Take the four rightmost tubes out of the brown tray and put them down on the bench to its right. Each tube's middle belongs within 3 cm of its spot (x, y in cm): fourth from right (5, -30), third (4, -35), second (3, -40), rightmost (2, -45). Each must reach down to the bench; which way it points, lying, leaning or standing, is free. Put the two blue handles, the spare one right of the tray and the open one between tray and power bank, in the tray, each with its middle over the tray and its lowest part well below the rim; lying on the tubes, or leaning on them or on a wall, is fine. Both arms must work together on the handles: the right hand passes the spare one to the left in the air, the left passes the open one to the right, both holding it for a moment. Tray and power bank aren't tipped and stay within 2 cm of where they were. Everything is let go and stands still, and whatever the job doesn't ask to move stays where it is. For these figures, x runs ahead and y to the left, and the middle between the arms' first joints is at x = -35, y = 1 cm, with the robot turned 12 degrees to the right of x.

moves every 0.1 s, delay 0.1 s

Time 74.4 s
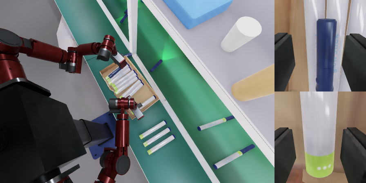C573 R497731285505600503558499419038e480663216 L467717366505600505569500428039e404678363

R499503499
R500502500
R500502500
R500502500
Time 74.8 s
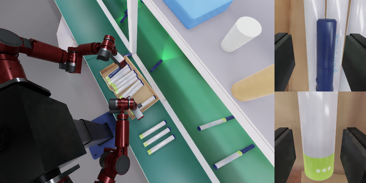C573 R496732284505600503558499419038e480664216 L467717366505600505569500428039e404678363

R500502500
R500503500
R500503500
R500502500
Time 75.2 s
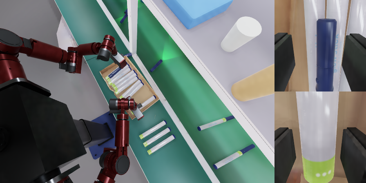C573 R497733284505600503558499419038e479664216 L467717366505600505569500428039e404678363

R500502500
R499502500
R499502500
R500503500
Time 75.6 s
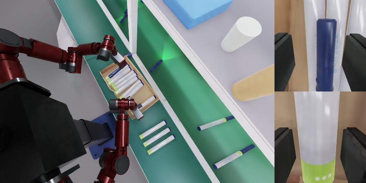C573 R496734284505600503558499419038e479664216 L467717366505600505569500428039e404678363

Re503496500
Re503496500
R503499500
hold
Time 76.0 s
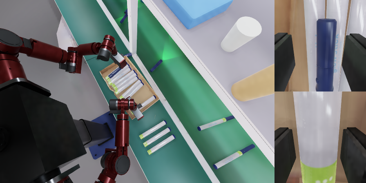C573 R496735284505600503558499419038e480664216 L467717366505600505569500428039e404678363

hold
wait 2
R500500500500499501494
R500500500500500501494
R500500500500500500488
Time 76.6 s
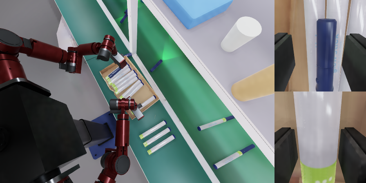C573 R496735284505600503559500419034e480664216 L467717366505600505569500428039e404678363

R500500500500500500488
R500500500500500500488
R500500500500500500488
R500500500500500500488
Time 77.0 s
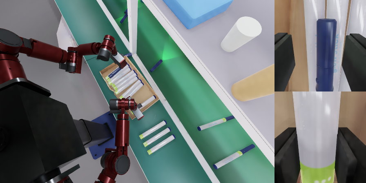C573 R496735285505600503559500419025e480663216 L467717366505600505569500428039e404678363

R500500500500500500494
R500500500500500500494
R500495500500500500494
R500490500500500500504
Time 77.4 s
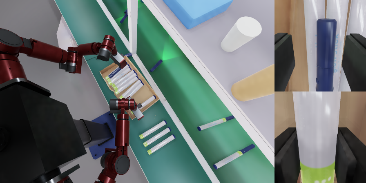C573 R496734285505600503559500419025e480663216 L467717366505600505569500428039e404678363

R500487500
R501487500
R501487501
R501487501
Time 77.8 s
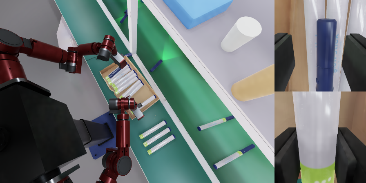C573 R496729284505600503559500419025e482662216 L467717366505600505569500428039e404678363

R501487500
R500487500
R500487501
R501487501
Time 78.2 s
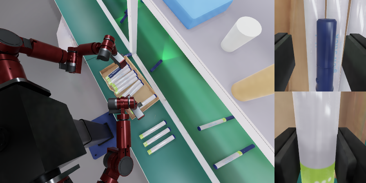C573 R496724284505600503559500419025e484661216 L467717366505600505569500428039e404678363

R501487501
R500487500
R500487500
R501487501
